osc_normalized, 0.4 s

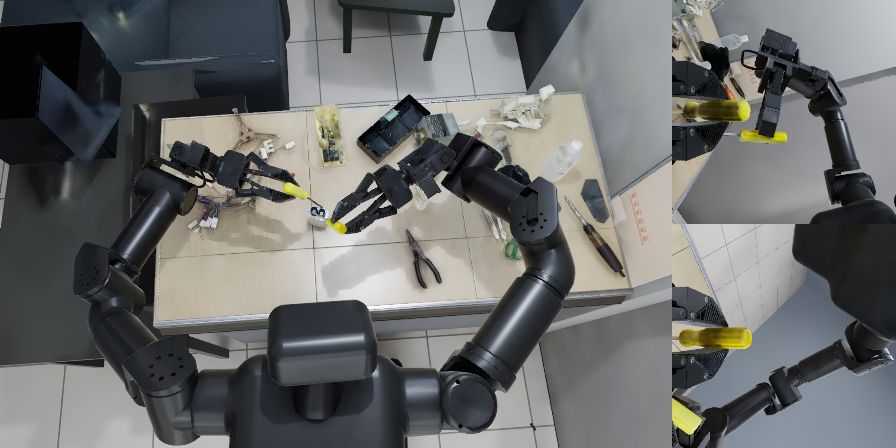R 346 -35 264, -53 82 -22, 63 56 54, 22. L 429 69 247, -33 -94 -2, -91 32 -26, 22. Camera 20 -37 1276, 31 1 -95, 0 -100 -1

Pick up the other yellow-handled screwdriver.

[0.028, -0.011, -0.056, 0.000, 0.000, 0.000, 1.00, -0.012, 0.016, -0.037, 0.000, 0.000, 0.000, 0.99]
